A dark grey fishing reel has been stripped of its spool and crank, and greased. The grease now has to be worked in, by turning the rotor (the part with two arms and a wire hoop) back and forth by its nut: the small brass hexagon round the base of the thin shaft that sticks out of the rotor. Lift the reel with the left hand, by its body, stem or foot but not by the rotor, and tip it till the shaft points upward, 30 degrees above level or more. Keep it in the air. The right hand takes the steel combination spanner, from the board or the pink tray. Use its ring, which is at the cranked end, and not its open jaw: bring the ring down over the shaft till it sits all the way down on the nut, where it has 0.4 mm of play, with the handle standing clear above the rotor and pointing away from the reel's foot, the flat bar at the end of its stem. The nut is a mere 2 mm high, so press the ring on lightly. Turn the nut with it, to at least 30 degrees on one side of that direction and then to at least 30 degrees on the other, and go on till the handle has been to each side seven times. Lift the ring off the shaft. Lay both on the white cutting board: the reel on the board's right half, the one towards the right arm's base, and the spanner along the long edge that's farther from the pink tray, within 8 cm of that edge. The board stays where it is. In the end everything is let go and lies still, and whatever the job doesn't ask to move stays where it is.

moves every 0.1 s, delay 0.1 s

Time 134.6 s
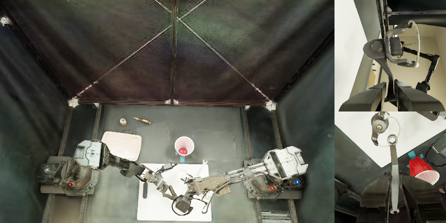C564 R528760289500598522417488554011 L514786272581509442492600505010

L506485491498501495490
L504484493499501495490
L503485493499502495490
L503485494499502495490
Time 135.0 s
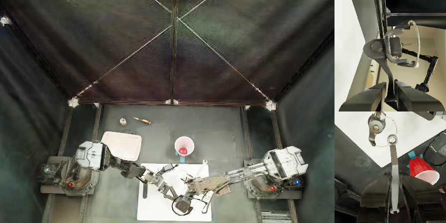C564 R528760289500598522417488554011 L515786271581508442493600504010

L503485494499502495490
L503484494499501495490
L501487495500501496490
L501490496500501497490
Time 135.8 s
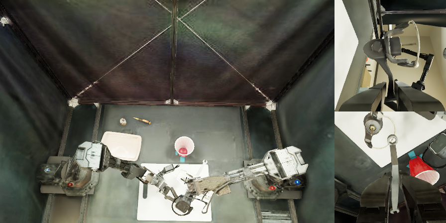C564 R528760289500598522417488554011 L515782270581505441496600503010

hold
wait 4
L494506504508504500490
L490510507515507499490
L487514513520508499490
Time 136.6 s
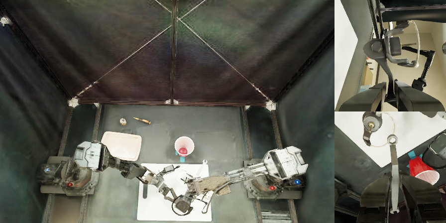C564 R528760289500598522417488554011 L514782269578507438498600508010

L486515517521508500490
L484515517521508500490
L482516516522509501490
L481516516522509501490
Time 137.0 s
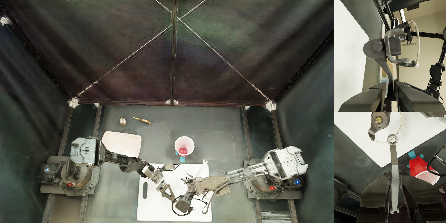C564 R528760289500598522417488554011 L510785272571521433503594533010

L480517516522509501490
L480518516521508501490
L480518516521508501490
L480518516522508501490
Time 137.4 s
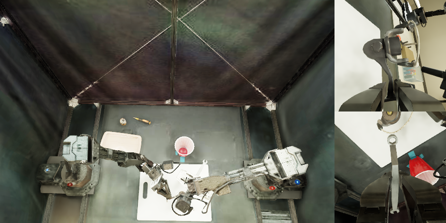C564 R528760289500598522417488554011 L504788276563537432510583555010

L480517517522508501490
L480518518522508501490
L480519517522508502490
L481519518522508502490
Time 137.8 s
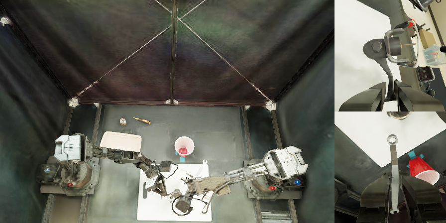C564 R528760289500598522417488554011 L498792280556554437520565574010

L481519517521508502490
L480520516521507502490
L479521514521507502490
L480521513521508502490
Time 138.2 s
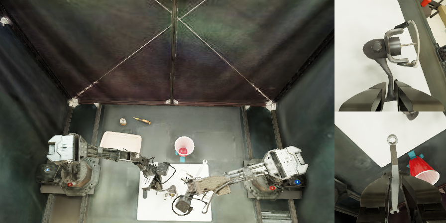C564 R528760289500598522417488554011 L493796285551569448530543585010

L481521511520508502490
L486517509514504502490
L489516507511503502490
L490517507510502502490
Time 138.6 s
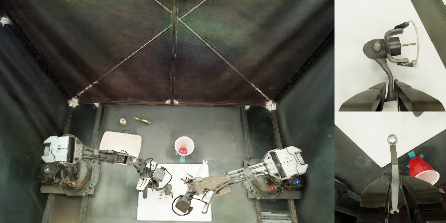C564 R528760289500598522417488554011 L488800288546578458539524589010

L490517506509502502490
L491516505508501502490
L492513505505500502490
L493514504503499503490
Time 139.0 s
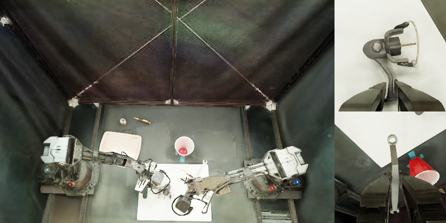C564 R528760289500598522417488554011 L487803289545582464544515589010

L495515503501498503490
L495517502501498503490
L494516502501498503490
L493515502500498504490
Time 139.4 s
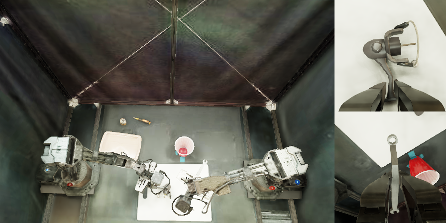C564 R528760289500598522417488554011 L487803289546582466544513589010

L493515502500498504490
L493514502500498504490
L493515502500498504490
L494511502500499503490
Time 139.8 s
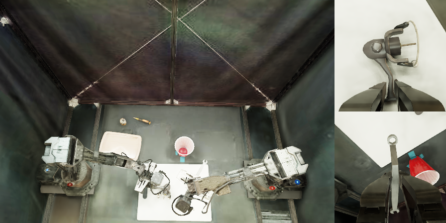C564 R528760289500598522417488554011 L486805289545582466543513589010

L497506501
L498505502
L498504501
L498503501
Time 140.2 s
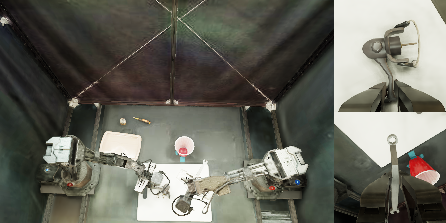C564 R528760289500598522417488554011 L486806289544583466543514589010

L498503501
L498503501500499501517
L498503501500500501517
L498502501500500501513
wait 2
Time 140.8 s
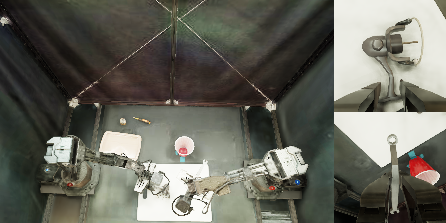C564 R528760289500598522417488554011 L485807289544583466543514589025

hold
hold
L502499499502500506500
L503499499504499512500
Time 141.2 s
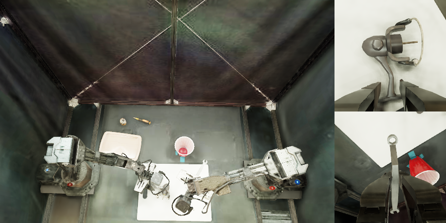C564 R528760289500598522417488554011 L485807290542584467542515590026

L506498498506501515500
L507498497507503516500
L507497497507503516500
L508496498507503515500
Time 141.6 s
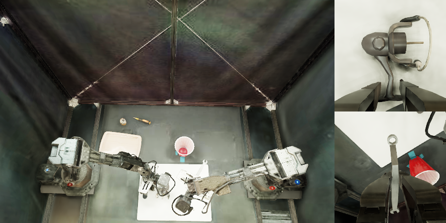C564 R528760289500598522417488554011 L485808289524593472535519592026

L508497497507503515500
L508498497507502516500
L507500497504502510500
L505502497502502505500
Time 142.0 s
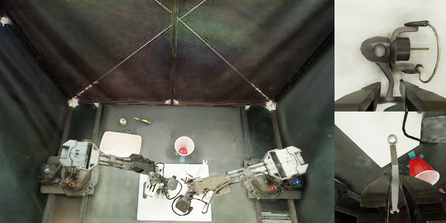C564 R528760289500598522417488554011 L486808289504598479533519593026

L505502498
L504501497
L504501498
L504501498
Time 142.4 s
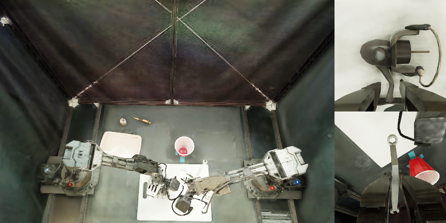C564 R528760289500598522417488554011 L486808289501598479533519593026

L504501498
L503501498
L503501498
L503501498
L502500498
L501498499
L501499498501501499474
L501498499501500499474
L501498498500500499487
L501498498500501499492
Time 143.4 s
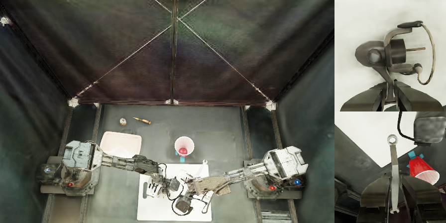C564 R528760289500598522417488554011 L486809289501598480533519593009

L501498498500501499492
L502498499500500499492
L503489497496497498492
L504480496492495497492
L506475496487491495492
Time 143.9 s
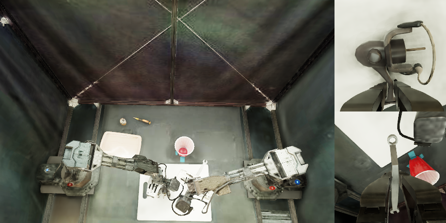C564 R528760289500598522417488554011 L486808288501597478531521593009

L510473498484488494492
L512475497482487493492
L514476495482486493492
L515477493482486493492
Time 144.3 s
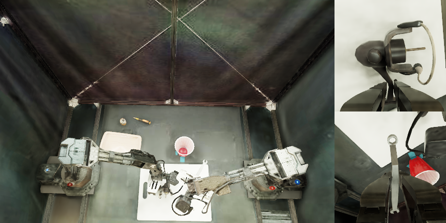C564 R528760289500598522417488554011 L488802286509591461520537591009

L516478492482487493492
L517479492482487493492
L517480492482486493492
L518480492482486493492
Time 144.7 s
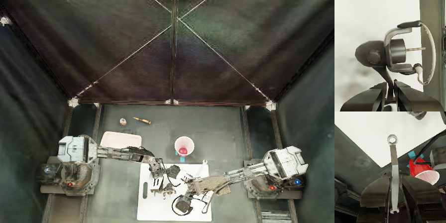C564 R528760289500598522417488554011 L493797282521581445509555583009

L519480491482486492492
L519482492482487493492
L519484492481486493492
L519487492481486494492
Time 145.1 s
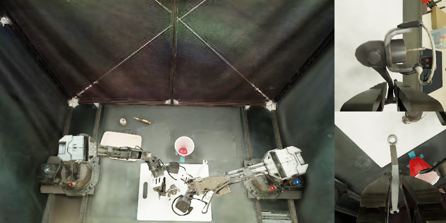C564 R528760289500598522417488554011 L498792279536565434501571571009

L518490492481486495492
L518491492481486495492
L518491492481486495492
L517491490481487495492
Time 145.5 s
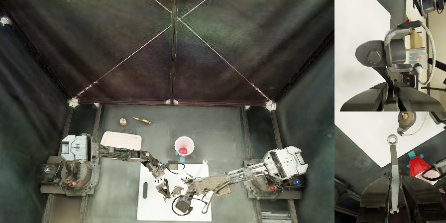C564 R528760289500598522417488554011 L504789276552548429495584553009

L517491489482487495492
L516490487481488494492
L516490487481488494492
L511492492487492495492
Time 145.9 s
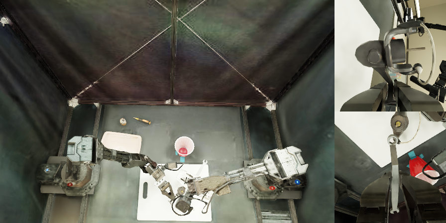C564 R528760289500598522417488554011 L510787273566530431492594533009

L510492494489493496492
L510491494489493495492
L509491493489493495492
L506493494493496496492
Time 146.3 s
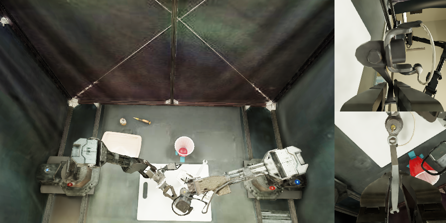C564 R528760289500598522417488554011 L513785271573518435493598519009

L507490494490494495492
L510486493486490494492
L508488494489493495492
L503492495495497497492
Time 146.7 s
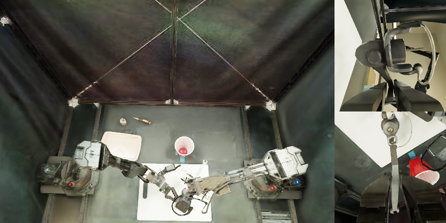C564 R528760289500598522417488554011 L516783269580508440495600506009

L501495500
L501496501
L501495501
L501496502
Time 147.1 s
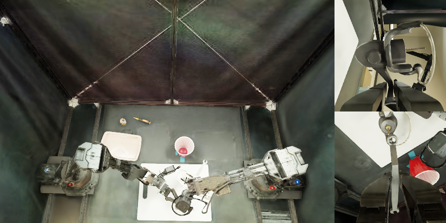C564 R528760289500598522417488554011 L516783269581506441495600503009

L501495501
L501496501
L501497500
hold
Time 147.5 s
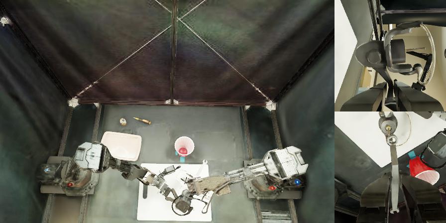C564 R528760289500598522417488554011 L516782269581505441496600503009

hold
L501498500
hold
L501498500
R501504501499498502490
R501509503497496504490
R502510504496495506490
R502508505496496506490
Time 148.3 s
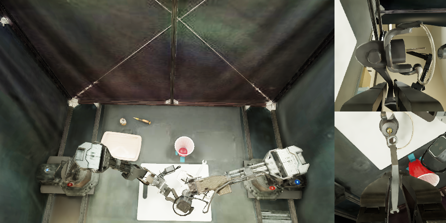C564 R528763289497598520415487551011 L516782269581505441496600503009

R502507505497497505490
R502507504498497504490
R502507504498497504490
R502507504497497504490
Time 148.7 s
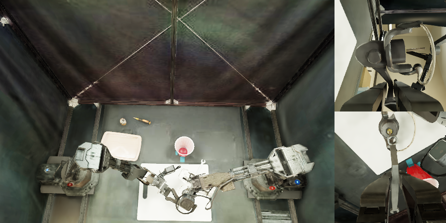C564 R529766291491598516414484548011 L516782269581505441496600503009

R501506503498497503490
R501502502
hold
hold
